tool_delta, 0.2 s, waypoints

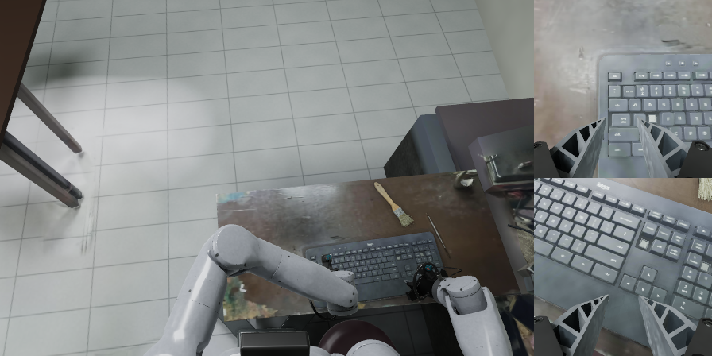R 476 1196 176, -20 92 34, 87 0 49, 29. L 190 1184 189, -5 94 34, 99 0 14, 31. Camera 1251, 1 91 40, 100 -1 0

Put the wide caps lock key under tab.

R504501487501503498501 L505500486500500500499
